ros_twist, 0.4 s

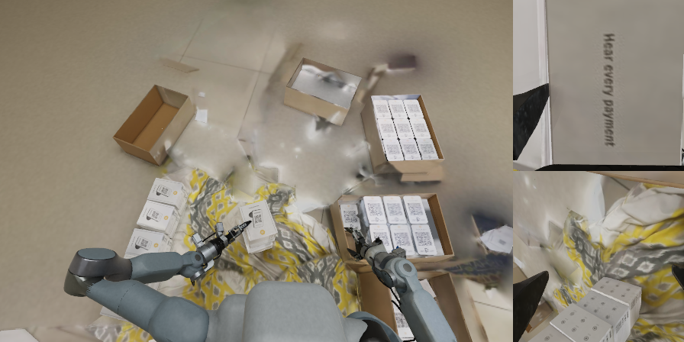R 343 -317 318, 53 34 -78, -75 -23 -62, 101. L 378 115 328, 64 -70 -32, 12 -32 94, 101. Camera 76 53 1488, 44 3 -90, 5 -100 -1

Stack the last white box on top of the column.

right_twist: {linear: {x: 0.000, y: 0.000, z: 0.000}, angular: {x: 0.00, y: 0.00, z: 0.00}}
right_gripper: {position: 0.101}
left_twist: {linear: {x: -0.040, y: 0.092, z: 0.026}, angular: {x: 0.12, y: 0.04, z: 0.00}}
left_gripper: {position: 0.101}
